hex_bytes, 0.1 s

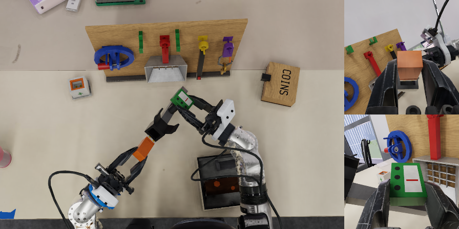R 31 813 276, -80 -7 59, 57 23 79, 34. L -70 755 141, 70 -27 66, 71 36 -61, 24. Camera 959, 0 96 29, 100 0 0

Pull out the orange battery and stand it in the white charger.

800800800800800800FFF7A06FD7C38327B87E4FFF
